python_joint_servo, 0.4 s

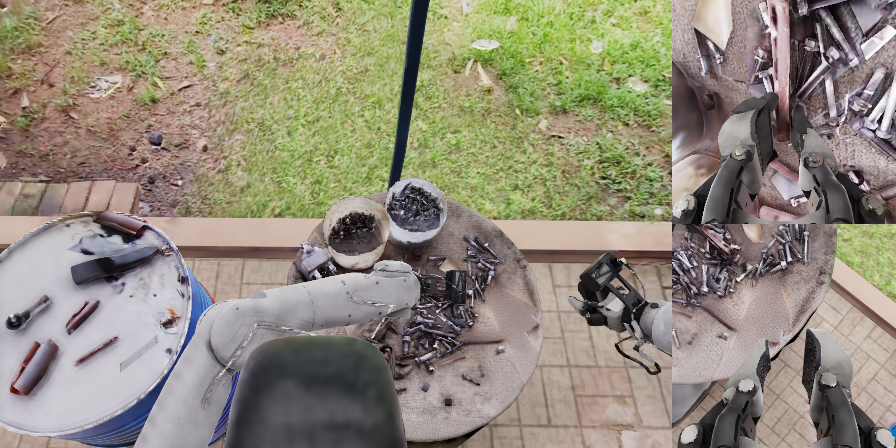R joints 98 -38 -126 -91 -1 -50 -6, 399 -492 192, 54 45 -71, 64 -77 0, 27. L joints 166 110 -146 -55 5 -11 -35, 468 -208 25, 33 -35 -88, -93 5 -37, 9. Camera 64 -34 1136, 46 2 -89, 2 -100 -1
right.servo_j([1.707, -0.666, -2.207, -1.587, -0.014, -0.880, -0.103])
right.gripper.move(0.027)
left.servo_j([2.892, 1.913, -2.547, -0.960, 0.092, -0.200, -0.609])
left.gripper.move(0.009)

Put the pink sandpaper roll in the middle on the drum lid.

right.gripper.move(0.028)
left.servo_j([2.817, 1.883, -2.592, -1.011, 0.060, -0.211, -0.648])
left.gripper.move(0.000)
